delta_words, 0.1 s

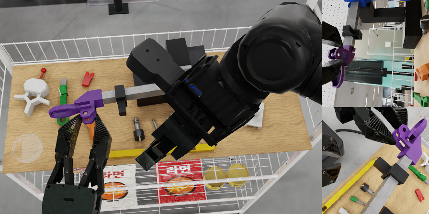R -24 640 209, -42 91 -3, 58 30 75, 11. L -122 579 251, 11 -12 99, -99 3 12, 22. Camera 774, 0 90 43, 100 0 0

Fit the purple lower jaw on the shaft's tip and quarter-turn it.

R right 0 tipaway 0 close 1 L right 2 up 6 near 1 tipnear 6 tipright 2 close 22
